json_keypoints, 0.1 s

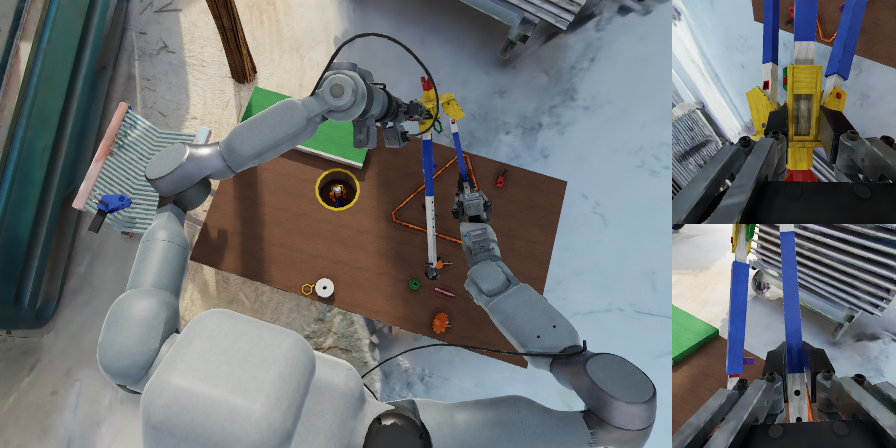R 595 -264 402, 89 33 -31, 42 -86 29, 14. L 659 -129 511, 40 -58 -71, -2 77 -64, 22. Camera 115 -83 1541, 23 7 -97, 30 -95 0
{"right": {"points": [488.5, -303.1, 440.0, 588.4, -249.1, 397.6, 602.6, -278.3, 407.4]}, "left": {"points": [611.6, -58.9, 596.2, 658.9, -112.6, 497.6, 659.7, -145.1, 524.8]}}

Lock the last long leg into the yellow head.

{"right": {"points": [493.1, -299.2, 445.0, 596.0, -250.9, 405.3, 604.4, -268.0, 411.2]}, "left": {"points": [611.5, -59.0, 596.3, 659.1, -121.2, 504.8, 659.4, -136.5, 517.6]}}
